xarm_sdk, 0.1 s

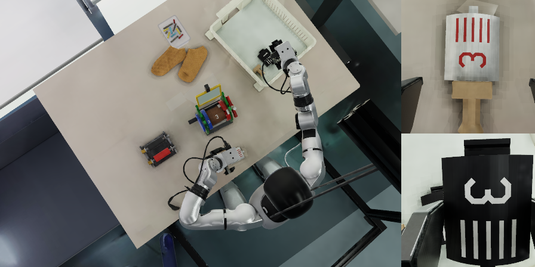R 439 -321 160, 75 -20 -62, -9 -97 21, 50. L 203 57 61, -7 -54 -84, -99 12 1, 71. Camera 188 191 1474, 11 -7 -99, -55 -84 0
right.set_servo_cartesian([438.7, -321.0, 159.9, 161.4, -48.8, 9.0])
right.set_gripper_position(518)
left.set_servo_cartesian([203.2, 57.1, 60.8, 179.2, -32.7, -96.5])
left.set_gripper_position(744)

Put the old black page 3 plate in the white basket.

right.set_servo_cartesian([445.6, -337.6, 128.0, 161.8, -51.0, 5.0])
right.set_gripper_position(405)
left.set_gripper_position(752)
